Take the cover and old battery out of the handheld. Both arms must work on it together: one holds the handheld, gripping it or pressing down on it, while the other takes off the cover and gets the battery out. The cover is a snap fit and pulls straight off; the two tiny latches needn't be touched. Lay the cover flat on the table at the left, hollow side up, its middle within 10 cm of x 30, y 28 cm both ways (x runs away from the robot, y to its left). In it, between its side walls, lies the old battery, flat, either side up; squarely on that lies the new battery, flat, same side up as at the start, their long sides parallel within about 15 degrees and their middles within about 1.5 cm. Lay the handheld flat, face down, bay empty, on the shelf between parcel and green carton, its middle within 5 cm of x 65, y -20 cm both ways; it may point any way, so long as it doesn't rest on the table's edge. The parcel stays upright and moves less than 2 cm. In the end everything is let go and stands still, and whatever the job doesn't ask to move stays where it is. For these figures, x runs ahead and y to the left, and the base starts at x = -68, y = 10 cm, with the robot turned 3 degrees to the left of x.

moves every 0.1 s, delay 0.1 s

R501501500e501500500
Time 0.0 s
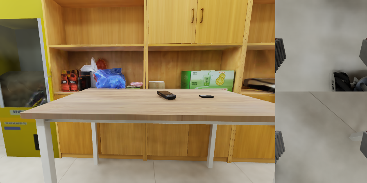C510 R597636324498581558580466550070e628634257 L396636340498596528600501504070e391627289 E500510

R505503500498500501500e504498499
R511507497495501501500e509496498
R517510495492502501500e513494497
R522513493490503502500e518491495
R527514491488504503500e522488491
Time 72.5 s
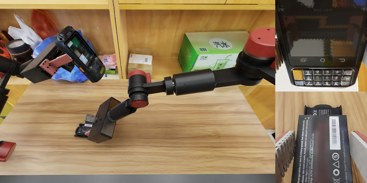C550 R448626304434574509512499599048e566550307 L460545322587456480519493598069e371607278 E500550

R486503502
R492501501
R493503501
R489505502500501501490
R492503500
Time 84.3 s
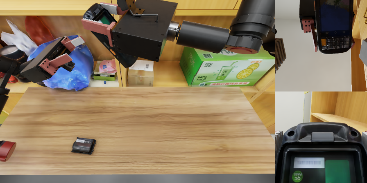C550 R477526329406498534534488593068e617542310 L461546326587455480519493598070e373609282 E500550

R525480505500509486490
R515488503500505492490
R504495500
hold
hold
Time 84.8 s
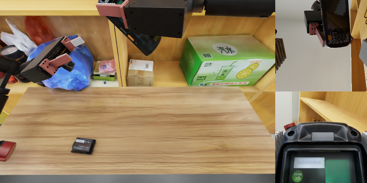C550 R486521330411512543541482589068e623522303 L461546326587455480519493598070e373609282 E500550

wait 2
R499506505498501500490e498501501
R499523519492504498490e495502503
R500545535485508495490e491502505
R504568549479512493490e487503507
R512586557476516492490e484505508
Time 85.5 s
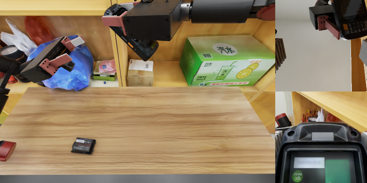C550 R486535342416524548549494587068e620523304 L461546326587455480519493598070e373609282 E500550

R523600562475520490490e481505508
R536607563475523489490e478505509
R549607560477525489490e477506508
R561599557481527488490e476506508
R570585553486528488490e475506507
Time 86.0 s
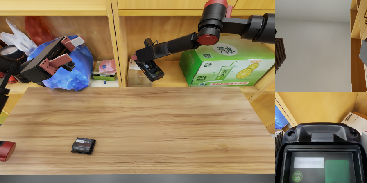C550 R506590376449563559582515555068e609526308 L461546326587455480519493598070e373609282 E500550

R574568548491527489490e477505506
R572548543495524490490e478504504
R564530537499521491490e480503503
R552517531501517493490e483503503
R537508523502512496490e488502502
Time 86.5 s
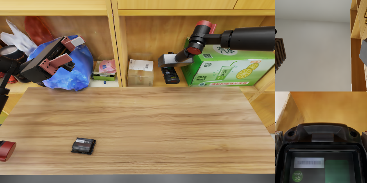C550 R546620402494575566600501507068e597529311 L461546326587455480519493598070e373609282 E500550

R521502513501507498490e494501501
R507500504e498500500
hold
hold
hold
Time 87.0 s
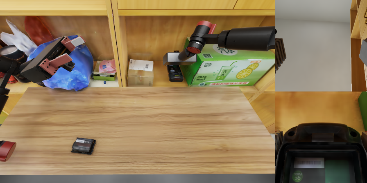C550 R551621405500575566600500501068e595530311 L461546326587455480519493598070e373609282 E500550

hold
R499505503
R499510507
R499512507
R499511507
R499511507
R499511507
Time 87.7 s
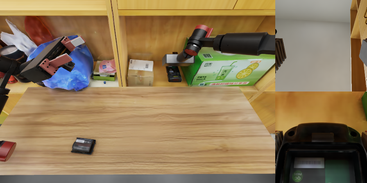C550 R551625409500575567600499501068e593535313 L461546326587455480519493598070e373609282 E500550

R499511507
R499512507
R499512506500500499490
R499513505
R499513505
